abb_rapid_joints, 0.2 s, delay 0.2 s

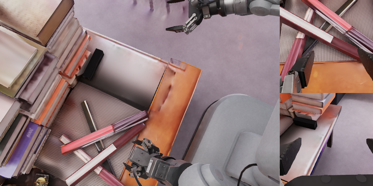R joints -94 59 34 106 22 -8 -19, 424 -242 197, 81 36 -46, 41 -91 0, 100. L joints 96 -69 -16 -126 -39 41 -39, 316 207 156, 57 5 -82, 10 -100 0, 65. Camera 289 194 965, 11 -20 -97, -88 -48 0
T_ROB_R: MoveAbsJ [-94.0,58.7,34.3,106.1,21.7,-7.6,-19.1], vmax, fine, tool0;
T_ROB_R: g_MoveTo 100.4;
T_ROB_L: MoveAbsJ [95.9,-69.0,-15.6,-126.0,-39.2,41.3,-39.3], vmax, fine, tool0;
T_ROB_L: g_MoveTo 64.7;

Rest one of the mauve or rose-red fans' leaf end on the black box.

T_ROB_R: MoveAbsJ [-91.8,52.1,36.5,94.6,26.1,4.7,-33.7], vmax, fine, tool0;
T_ROB_L: MoveAbsJ [74.1,-66.2,-6.0,-118.8,-77.0,41.6,-75.5], vmax, fine, tool0;
T_ROB_L: g_MoveTo 64.2;
